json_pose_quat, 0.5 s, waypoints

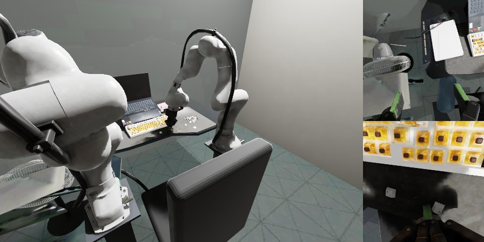R 370 -163 21, -6 25 -97, 21 -94 -26, 0. L 353 437 404, 49 -1 -87, -3 -100 -1, 87. Camera -575 334 689, 73 -47 -49, -54 -84 0
{"right": {"position": [0.370, -0.163, 0.021], "rotation": [0.129, -0.985, -0.109, 0.016], "gripper": 0.000}, "left": {"position": [0.353, 0.437, 0.404], "rotation": [0.001, 0.968, -0.014, 0.252], "gripper": 0.087}}

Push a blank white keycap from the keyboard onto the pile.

{"right": {"position": [0.387, -0.241, 0.021], "rotation": [0.131, -0.985, -0.109, 0.017]}}
